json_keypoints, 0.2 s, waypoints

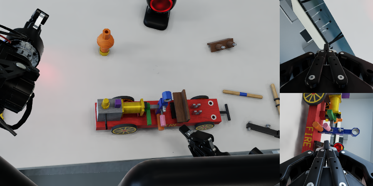R 250 -74 100, 82 51 -26, 22 14 96, 0. L 483 294 242, 88 -9 -46, -35 53 -77, 0. Camera 3 197 883, 41 -18 -89, -9 -98 16
{"right": {"points": [151.9, -134.8, 131.8, 247.9, -75.0, 90.6, 252.4, -72.2, 109.9]}, "left": {"points": [377.7, 304.7, 298.2, 480.0, 299.3, 234.8, 487.0, 288.6, 250.2]}}

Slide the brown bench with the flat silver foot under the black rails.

{"right": {"points": [156.1, -129.7, 146.0, 245.1, -59.4, 105.5, 249.1, -56.1, 124.9]}, "left": {"points": [377.6, 304.8, 298.7, 479.9, 299.6, 235.3, 486.9, 288.9, 250.7]}}
